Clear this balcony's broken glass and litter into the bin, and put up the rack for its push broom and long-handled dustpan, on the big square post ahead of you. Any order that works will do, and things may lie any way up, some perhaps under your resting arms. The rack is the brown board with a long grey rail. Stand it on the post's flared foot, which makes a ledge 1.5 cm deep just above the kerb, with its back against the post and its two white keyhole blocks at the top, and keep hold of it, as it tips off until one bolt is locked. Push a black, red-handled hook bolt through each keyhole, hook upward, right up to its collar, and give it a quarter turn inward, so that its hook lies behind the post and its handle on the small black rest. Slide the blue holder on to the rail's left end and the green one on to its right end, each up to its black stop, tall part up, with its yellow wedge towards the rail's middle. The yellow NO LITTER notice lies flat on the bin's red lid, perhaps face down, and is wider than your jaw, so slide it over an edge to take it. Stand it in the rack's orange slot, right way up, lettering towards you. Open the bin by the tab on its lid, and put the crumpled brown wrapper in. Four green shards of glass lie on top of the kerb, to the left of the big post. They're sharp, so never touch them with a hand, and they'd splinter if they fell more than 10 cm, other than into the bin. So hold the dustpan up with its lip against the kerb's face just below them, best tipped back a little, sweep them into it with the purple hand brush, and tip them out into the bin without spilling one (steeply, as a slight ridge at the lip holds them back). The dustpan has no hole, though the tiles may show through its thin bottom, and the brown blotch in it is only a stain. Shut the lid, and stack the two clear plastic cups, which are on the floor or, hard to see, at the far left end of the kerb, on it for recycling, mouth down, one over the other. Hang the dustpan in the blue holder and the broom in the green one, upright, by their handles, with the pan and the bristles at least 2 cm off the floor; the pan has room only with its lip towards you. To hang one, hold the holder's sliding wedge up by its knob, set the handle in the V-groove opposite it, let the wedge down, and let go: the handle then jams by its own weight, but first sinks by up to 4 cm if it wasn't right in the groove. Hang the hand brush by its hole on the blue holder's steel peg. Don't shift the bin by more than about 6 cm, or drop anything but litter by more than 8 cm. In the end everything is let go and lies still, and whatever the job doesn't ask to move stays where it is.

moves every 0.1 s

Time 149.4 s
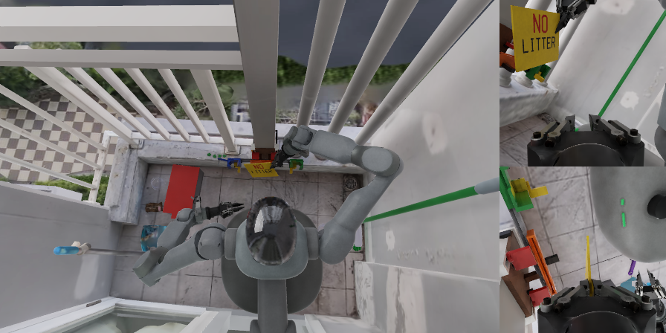C575 R504853342456588481479469407004e601739312 L470878298598505520520446418021e376811221

R509489523509501504497 L498502501
R510491523511498510497 L498502501e496497505
R511494522511498514497 L498502501e496496506
R509497518510497515497 L498502501
R509508511508497514497 L499502502
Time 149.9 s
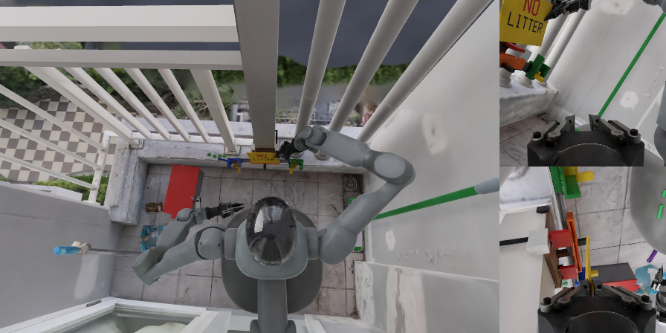C575 R508849356441581499487489401004e611741305 L469878297598505520520446418021e375810222

R508513508507497513497 L499502502
R507512504504498509497 L499502502
R505510502502499506497 L499502502
R502510501502499506497 L498502501
R503511500502499505497 L498502501e497497505
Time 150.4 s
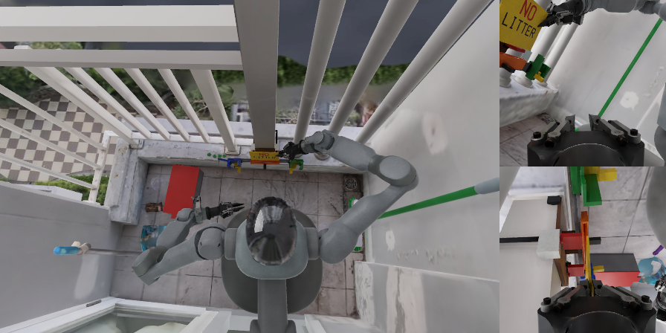C575 R511854359430572504492497400004e617749303 L470878298598505520520446418021e375810222

R503509499501499504497 L498502501e496497506
R501506499501499504497 L499502501
R501507499501499504497 L499502502
R502507500501499504497 L499502502
R502507500501499503497 L499501502
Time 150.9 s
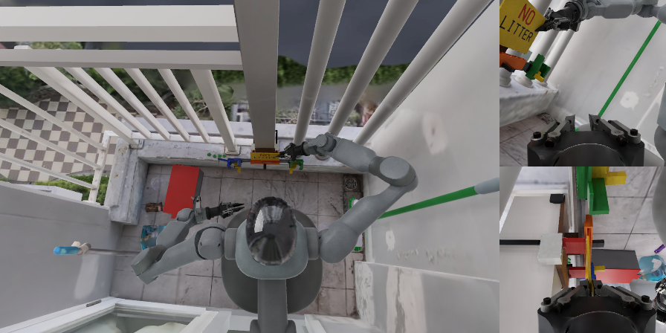C575 R511858359426567505494500400004e618754304 L470878297598505520520446418021e374809223

R502504500 L498501502
Re504506498 L498502502
Re504505497 L499502501
L499502501
L499502501
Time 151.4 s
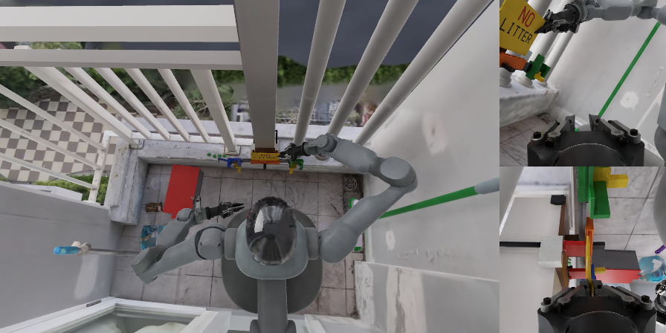C575 R512859359426567505494501400004e619756303 L470878298598505520520446418021e374809223

L498502501
L499502501
L499501501
L499501501
L499501501
L499501501
L499501501
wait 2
R501501498500500502497
R502503498501500503497
R504506497501500503497
